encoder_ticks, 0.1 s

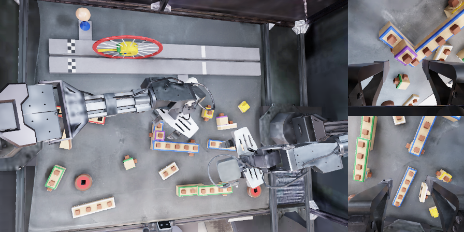R joints 12 -13 24 -1 65 -4, -73 -146 189, -5 21 -98, 96 29 1, 49. L joints 11 26 -6 -20 74 -26, 7 16 102, -33 0 -94, -70 -67 25, 47. Camera -4 197 870, 7 -27 -96, -2 -96 27
2185,1895,2320,2042,2791,2003,49,2171,2344,1976,1818,2894,1754,47

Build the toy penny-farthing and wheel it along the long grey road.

2143,2036,2200,2037,2836,1770,48,2209,2385,1956,1778,2922,1592,48
